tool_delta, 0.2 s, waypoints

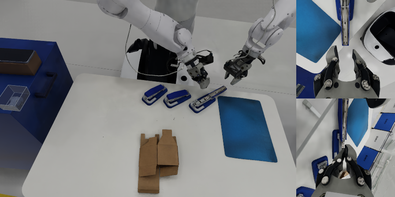R 280 659 555, 55 63 -54, 45 -78 -44, 0. L 405 661 598, -29 94 -19, -56 0 83, 37. Camera 729, 2 81 59, 100 -3 0

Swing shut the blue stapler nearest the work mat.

R501494506500500500500 L493499512500500500501
